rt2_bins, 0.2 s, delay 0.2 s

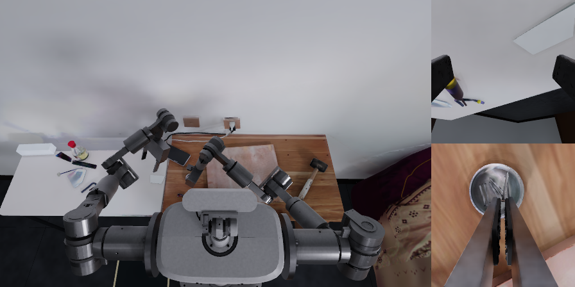R 399 140 33, 11 25 -96, 90 -43 -1, 3. L 452 371 78, -36 35 -87, -71 -71 0, 93. Camera -123 -4 1251, 51 3 -86, 2 -100 -2

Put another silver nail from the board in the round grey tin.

0 127 129 129 128 128 128 213 128 128 128 128 128 128 1
